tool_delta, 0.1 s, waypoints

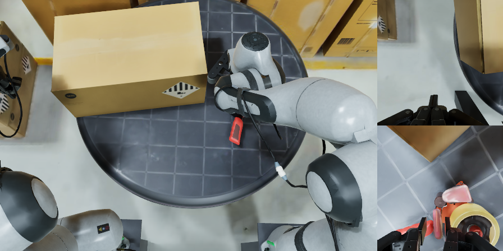R 167 1064 490, -2 100 0, 58 1 82, 31. L -514 905 433, 3 100 0, 100 -3 -1, 0. Camera 1179, 1 94 35, 100 -1 0

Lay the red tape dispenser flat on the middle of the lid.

R488501526499498495501 L492496504504500501501
